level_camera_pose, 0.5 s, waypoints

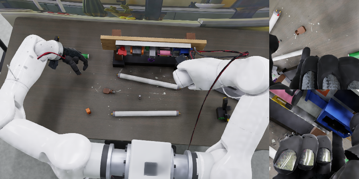R 271 1020 551, 31 1 95, 1 -100 1, 21, tips 7 -139 202, 6 -166 193, 2 -128 109, 15 -127 98, 24 -125 89. L -248 1067 476, 41 59 -70, 23 68 70, 49, tips -27 129 196, -17 186 192, -18 123 105, -6 123 92, 0 126 80. Camera 1253, 1 94 34, 100 -1 0
R568755388531501595501400501021t500500500i500500500m500500500r500500500l500500500 L438767369541559430523568570049t500500500i500500500m500500500r500500500l500500500

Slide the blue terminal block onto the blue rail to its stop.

R562755388530501595502400500000 L438767369541559430523567570050t501499500i501499500
